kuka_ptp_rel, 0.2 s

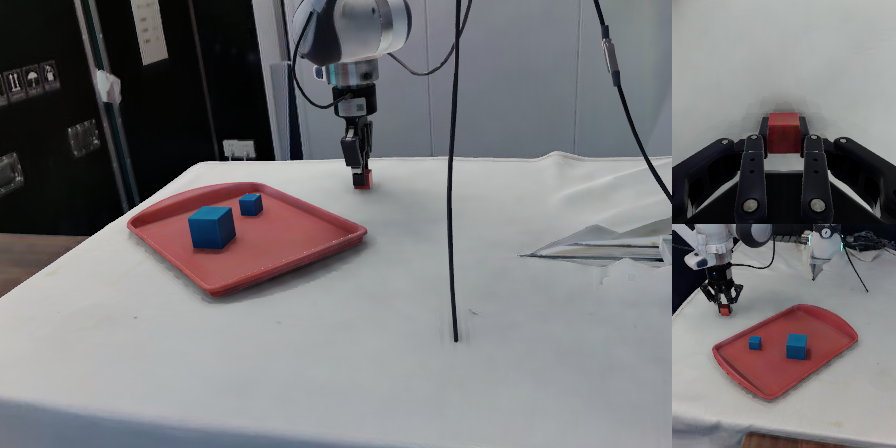R joints -3 39 -27 -111 28 143 -49, 533 -304 21, 0 0 -100, 1 -100 0, 29. Camera 245 758 382, 29 -88 -38, -96 -27 -10

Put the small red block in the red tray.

PTP_REL {A1 1.33, A2 -2.44, A3 -1.22, A4 -0.80, A5 -1.51, A6 -1.51, A7 1.31}
GRIP(0.3)
